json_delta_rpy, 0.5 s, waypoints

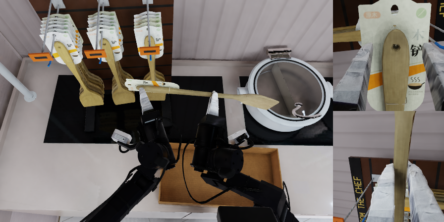R 398 39 431, 96 -19 18, 20 7 -98, 15. L 387 238 446, 92 36 13, -11 -7 99, 49. Camera 72 161 1042, 42 2 -91, 3 -100 0

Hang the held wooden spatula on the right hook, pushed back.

{"right": {"position": {"x": 0.1, "y": 0.4, "z": -0.7}, "rotation": {"roll": -0.3, "pitch": 0.1, "yaw": 0.0}, "grip": 0.00}, "left": {"position": {"x": 16.1, "y": -0.1, "z": 0.0}, "rotation": {"roll": 0.0, "pitch": 0.5, "yaw": 0.1}, "grip": 0.00}}
